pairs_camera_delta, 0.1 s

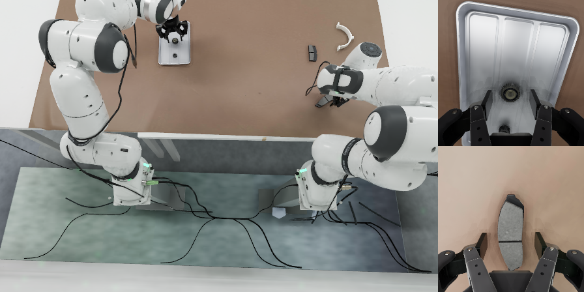R 478 -209 1166, 1 28 96, 49 84 -25, 66. L -207 -501 1244, 0 29 96, 99 -16 5, 58. Camera 1069, 1 -29 -96

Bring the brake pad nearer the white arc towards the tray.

R: position x=+2 y=+0 z=+3 rotation rx=-0.4 ry=-0.7 rz=-0.7 grip=-3 | L: position x=+0 y=-1 z=+3 rotation rx=+0.1 ry=+0.0 rz=-0.4 grip=+1
